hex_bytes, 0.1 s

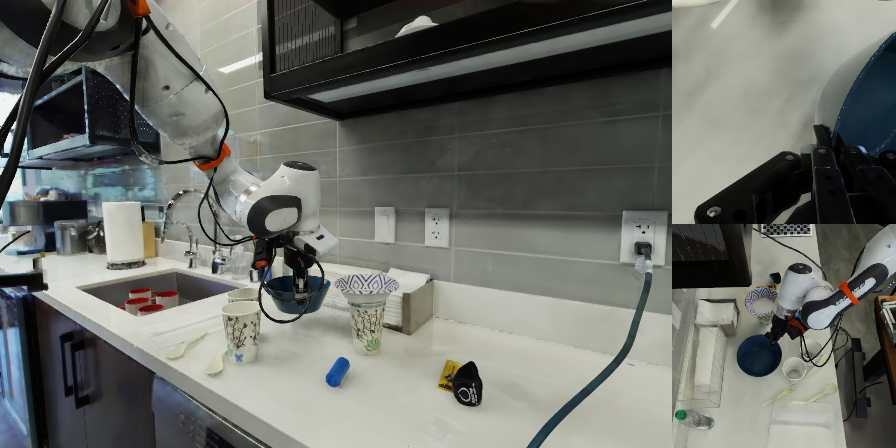R -91 260 790, -6 92 39, -13 -39 91, 5. Camera 359, 0 9 100, 100 1 0

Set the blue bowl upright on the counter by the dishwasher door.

802806803800800800FFF
